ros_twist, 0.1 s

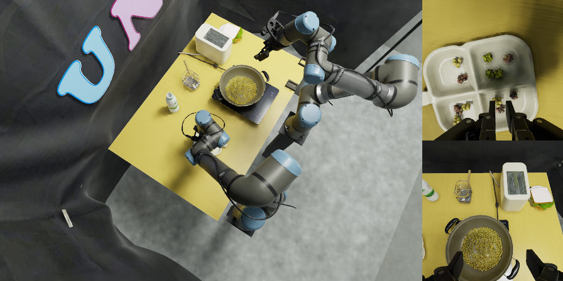R 379 -363 414, 47 0 -88, 0 -100 0, 87. L 436 43 51, 0 0 -100, 98 19 0, 18. Camera 196 374 1440, 13 -22 -97, -85 -53 1

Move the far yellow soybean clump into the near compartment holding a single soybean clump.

right_twist: {linear: {x: 0.000, y: 0.000, z: 0.000}, angular: {x: 0.00, y: 0.00, z: 0.00}}
right_gripper: {position: 0.087}
left_twist: {linear: {x: -0.010, y: -0.027, z: -0.001}, angular: {x: 0.00, y: -0.01, z: 0.29}}
left_gripper: {position: 0.018}
